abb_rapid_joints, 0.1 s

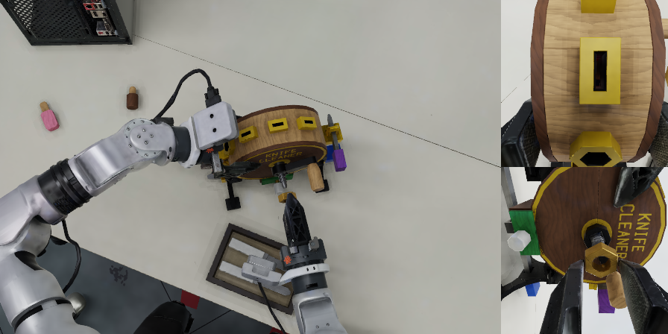R joints -63 -52 96 -36 -7 55 -39, 314 -18 132, 84 55 -1, 1 0 100, 24. L joints -66 66 -49 0 -66 33 -26, 370 70 155, 48 -71 -51, -83 -55 -1, 62. Camera 105 -38 942, 28 11 -95, 37 -93 0
T_ROB_R: MoveAbsJ [-63.0,-52.4,96.4,-35.7,-6.8,55.3,-39.3], vmax, fine, tool0;
T_ROB_R: g_MoveTo 23.6;
T_ROB_L: MoveAbsJ [-66.3,65.7,-49.2,0.0,-66.4,33.4,-26.4], vmax, fine, tool0;
T_ROB_L: g_MoveTo 62.0;

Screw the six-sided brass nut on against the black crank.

T_ROB_R: MoveAbsJ [-63.2,-52.0,95.8,-34.1,-6.5,53.8,-39.3], vmax, fine, tool0;
T_ROB_R: g_MoveTo 0.0;
T_ROB_L: g_MoveTo 21.7;
